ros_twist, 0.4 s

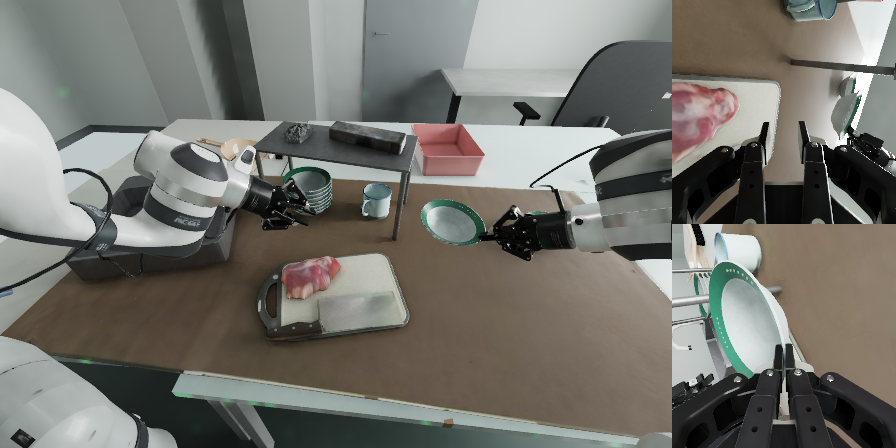R 458 -275 155, 44 68 -58, -32 -48 -81, 5. L 447 145 193, 33 -70 -63, 28 -56 78, 30. Camera -73 3 623, 75 11 -65, 12 -99 -2

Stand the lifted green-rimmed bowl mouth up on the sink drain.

right_twist: {linear: {x: -0.036, y: 0.263, z: 0.010}, angular: {x: 0.00, y: 0.00, z: 0.17}}
right_gripper: {position: 0.000}
left_twist: {linear: {x: -0.011, y: -0.009, z: 0.001}, angular: {x: 0.00, y: 0.01, z: -0.03}}
left_gripper: {position: 0.030}
